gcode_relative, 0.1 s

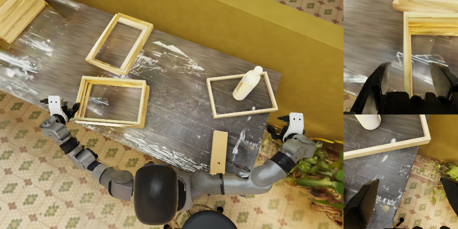R 223 -466 141, 59 -2 -81, -6 -100 -1, 80. L 343 402 114, 80 -10 -59, -10 -99 2, 50. Camera 30 -41 917, 31 1 -95, 0 -100 -1

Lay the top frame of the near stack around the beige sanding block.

T1 G91 G1 X-0.3 Y-0.3 Z-0.1 A0.2 B0.1 C0.1 S81.2
T2 G91 G1 X0.0 Y-0.1 Z-1.2 A0.0 B0.0 C0.0 S48.5
